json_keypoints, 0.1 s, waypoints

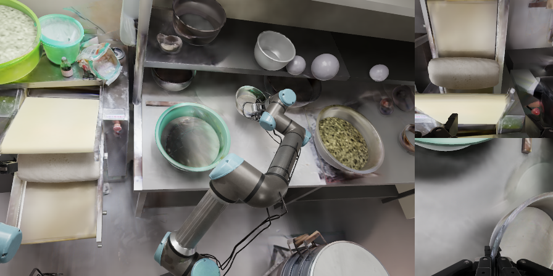R 726 -679 181, 30 3 -95, 95 8 30, 6. L 380 357 413, 47 -1 -88, 1 100 0, 87. Camera -1 0 1341, 43 -29 -85, -13 -96 26
{"right": {"points": [690.1, -682.2, 296.0, 713.2, -679.6, 177.6, 737.9, -677.5, 185.3]}, "left": {"points": [323.2, 357.9, 519.1, 380.2, 410.7, 413.1, 379.1, 303.5, 413.4]}}

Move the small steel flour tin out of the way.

{"right": {"points": [623.1, -681.5, 348.8, 649.1, -679.0, 231.2, 668.2, -677.4, 237.2]}}
